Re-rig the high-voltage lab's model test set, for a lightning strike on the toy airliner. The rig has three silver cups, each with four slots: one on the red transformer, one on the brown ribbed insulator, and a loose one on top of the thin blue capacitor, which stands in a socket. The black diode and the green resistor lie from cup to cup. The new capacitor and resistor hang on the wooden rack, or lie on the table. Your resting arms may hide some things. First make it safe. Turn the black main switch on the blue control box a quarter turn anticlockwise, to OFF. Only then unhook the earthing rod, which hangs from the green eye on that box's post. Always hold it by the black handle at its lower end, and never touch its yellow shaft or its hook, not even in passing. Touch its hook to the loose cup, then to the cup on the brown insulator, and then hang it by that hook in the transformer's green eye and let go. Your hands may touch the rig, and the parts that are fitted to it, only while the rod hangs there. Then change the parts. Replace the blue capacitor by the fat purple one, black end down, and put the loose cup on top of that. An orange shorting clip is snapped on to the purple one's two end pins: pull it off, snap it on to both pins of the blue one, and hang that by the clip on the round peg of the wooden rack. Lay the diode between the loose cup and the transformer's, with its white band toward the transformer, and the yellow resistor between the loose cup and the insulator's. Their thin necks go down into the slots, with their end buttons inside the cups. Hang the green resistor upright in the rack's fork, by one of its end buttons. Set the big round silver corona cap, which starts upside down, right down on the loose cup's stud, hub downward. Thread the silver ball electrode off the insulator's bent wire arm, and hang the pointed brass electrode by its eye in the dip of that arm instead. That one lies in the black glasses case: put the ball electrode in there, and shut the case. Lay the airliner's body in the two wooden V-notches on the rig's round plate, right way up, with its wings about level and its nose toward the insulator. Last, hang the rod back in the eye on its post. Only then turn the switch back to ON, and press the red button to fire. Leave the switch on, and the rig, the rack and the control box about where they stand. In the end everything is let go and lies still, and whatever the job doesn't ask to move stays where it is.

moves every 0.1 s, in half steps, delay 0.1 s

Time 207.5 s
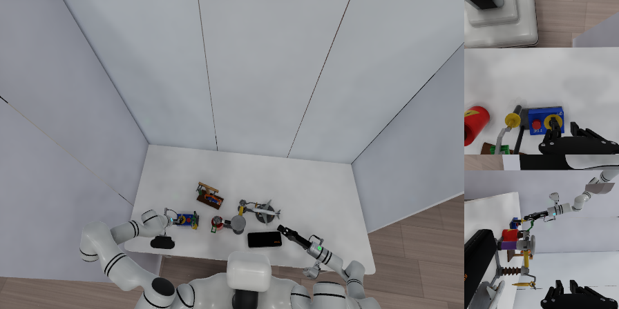C563 R545788309416498555502400500019e600751231 L426822323505598520400504508024e393704279

L507498510489474477500e492518486
L534502501485476475500
L541502500484476477500
L556498505484478477500
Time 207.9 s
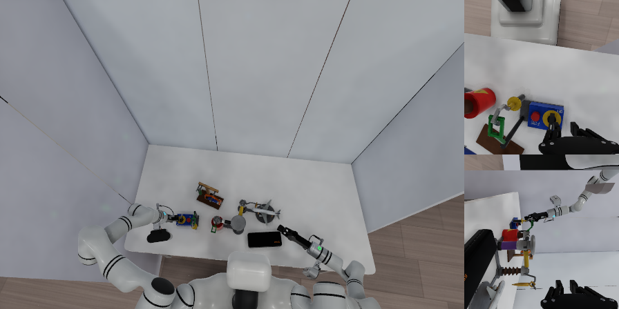C563 R545788309416498555502400500019e600751231 L427821325518598513402519489024e392706277

L551500502485480478500
L534500501492488486500
L525508501496492493500
L523512501495494494500
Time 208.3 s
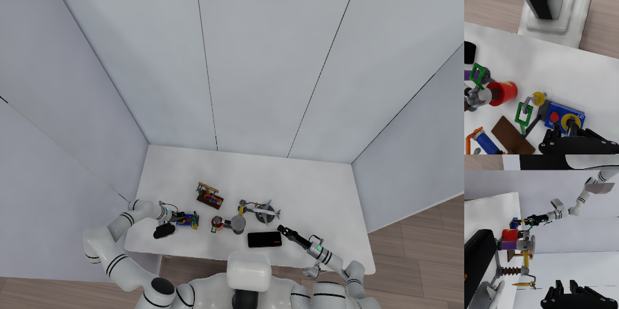C563 R545788309416498555502400500019e600751231 L435821326528596509407529476024e394710279

L525512504495496494500
L521508502496496496500
L520506503
L514506503499498496500
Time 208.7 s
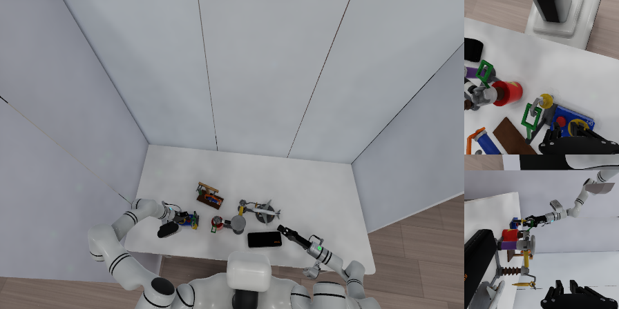C563 R545788309416498555502400500019e600751231 L439824326531595506410532471024e396713280

L514506503
L514506500497498497500
L514506500497498497500
L510502502
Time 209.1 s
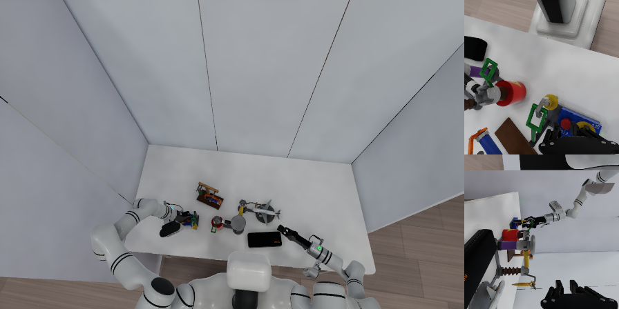C563 R545788309416498555502400500019e600751231 L441825326533594505411533469024e397715281

L507500502
L504498502
hold
hold
L501504501500500500476
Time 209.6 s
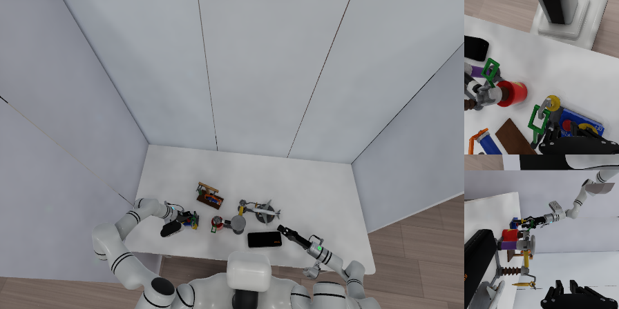C563 R545788309416498555502400500019e600751231 L442825326534594505411533469024e397716282

L501510501500500500476
L501512501500500500488
L501512501
L500512500
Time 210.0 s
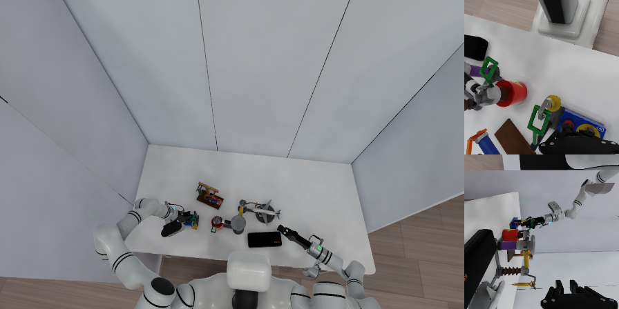C563 R545788309416498555502400500019e600751231 L443827326534594505411534469000e398717282

L501512499
L500514500
L499516499
L500514497
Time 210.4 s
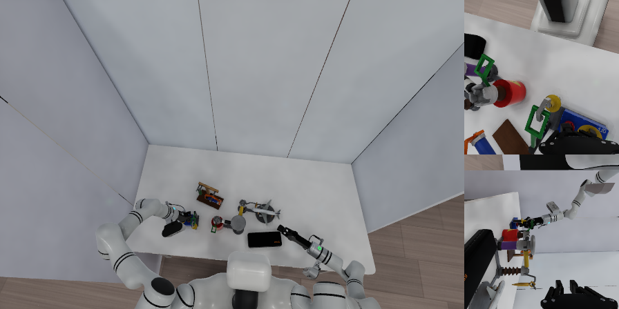C563 R545788309416498555502400500019e600751231 L443829327534594505411534469000e399719282

L501514499
L500514500
L499512499
L499510499
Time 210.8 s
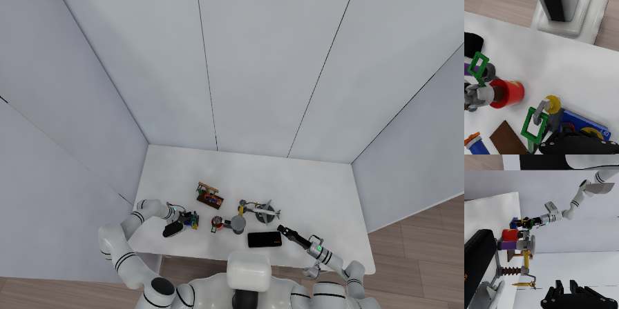C563 R545788309416498555502400500019e600751231 L443831327534594505411534469000e400720282

L499508499
L500500500
hold
hold
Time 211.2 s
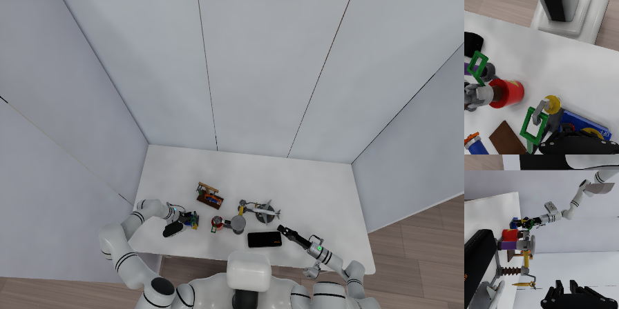C563 R545788309416498555502400500019e600751231 L443832327534594505411534468000e400721282

hold
L497472497500500500525
L496442496500500500525
L476424484501502501519
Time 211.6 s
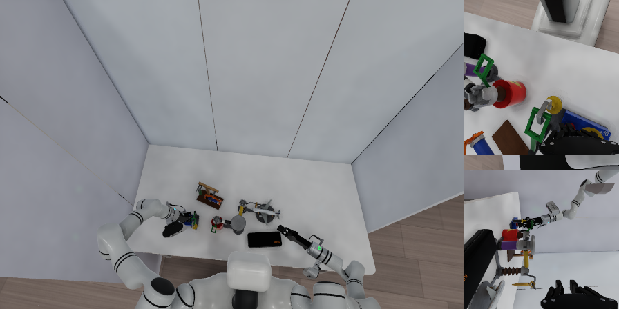C563 R545788309416498555502400500019e600751231 L443830327534594505411534468006e399719282

L463418475
L442422456
L434424447
L453458464
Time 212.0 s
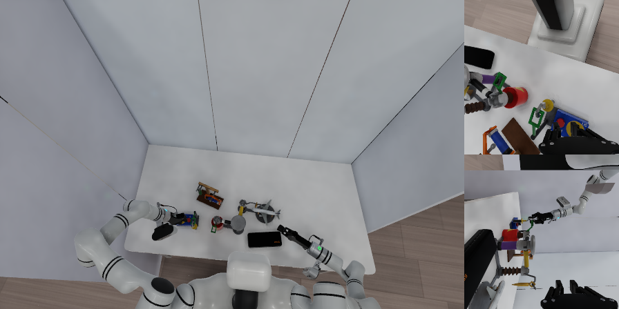C563 R545788309416498555502400500019e600751231 L438813321534594505411534470025e391706276

L481488488e491494481
Le496508493
L502502496
hold
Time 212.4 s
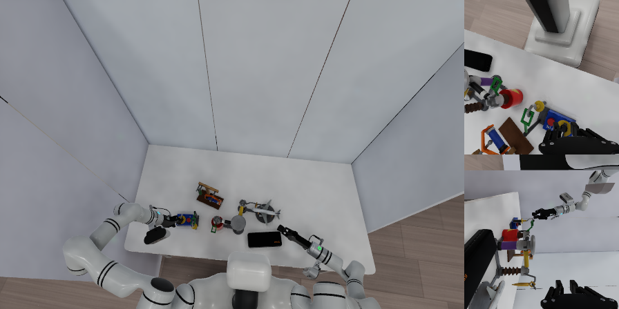C563 R545788309416498555502400500019e600751231 L432808317533594506411533469025e388701270

hold
hold
hold
hold
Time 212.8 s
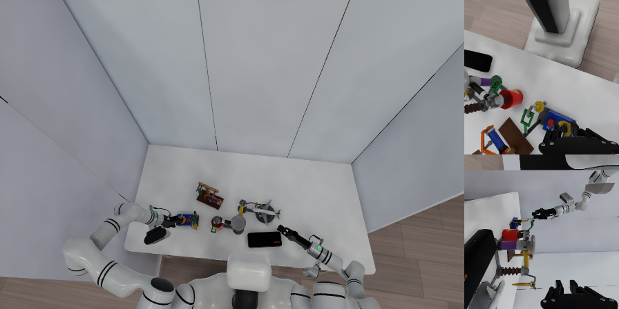C563 R545788309416498555502400500019e600751231 L432808317533594505411533469025e388701270

hold
hold
hold
hold
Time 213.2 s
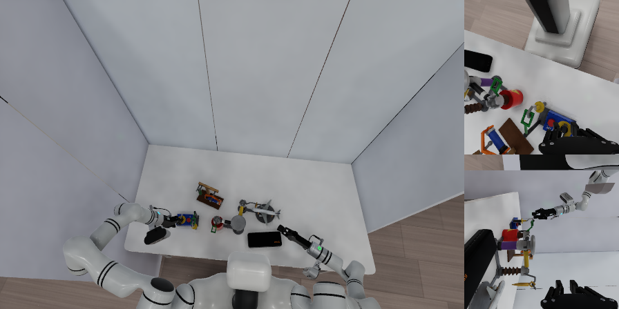C563 R545788309416498555502400500019e600751231 L432808317534594505411534469025e388701270

hold
hold
hold
hold
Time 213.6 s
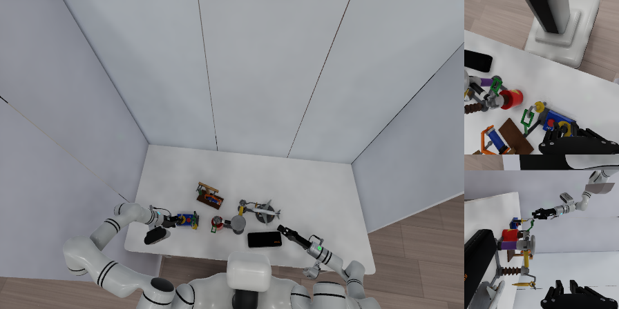C563 R545788309416498555502400500019e600751231 L432808317534594505411534469025e388701270

done
